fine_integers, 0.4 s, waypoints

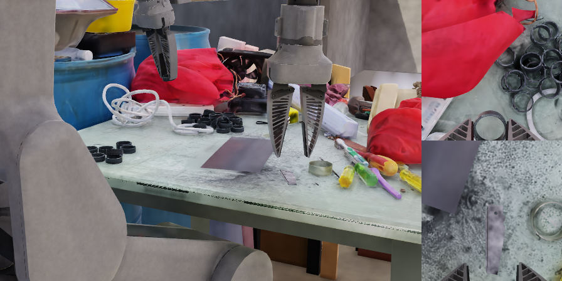R 448 -139 61, -1 2 -100, 68 -73 -2, 43. L 655 321 125, 21 -6 -98, -26 -97 0, 29. Camera -431 -622 329, 78 58 -25, 60 -80 1
44835,-13863,6062,-29037,-11415,114,4286,65514,32082,12511,30685,-4059,3333,2917

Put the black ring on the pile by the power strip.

45785,-13619,6581,-29211,-11387,-63,4378,65311,32368,12344,30744,-4001,3285,2295
